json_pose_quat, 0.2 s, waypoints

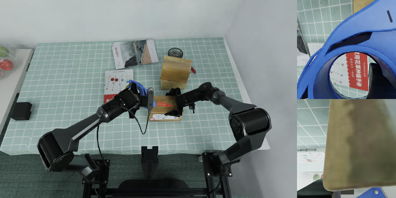R 274 -74 97, 6 72 -69, -100 7 -1, 93. L 259 84 187, 42 -7 -91, -90 11 -42, 22. Camera -92 46 891, 46 -3 -89, -5 -100 1
{"right": {"position": [0.274, -0.074, 0.097], "rotation": [0.292, -0.629, 0.670, 0.264], "gripper": 0.093}, "left": {"position": [0.259, 0.084, 0.187], "rotation": [0.139, -0.645, 0.732, -0.167], "gripper": 0.022}}

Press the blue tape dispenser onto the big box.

{"right": {"position": [0.271, -0.075, 0.094], "rotation": [0.286, -0.629, 0.672, 0.266], "gripper": 0.073}, "left": {"position": [0.268, 0.068, 0.168], "rotation": [0.142, -0.642, 0.726, -0.202], "gripper": 0.005}}
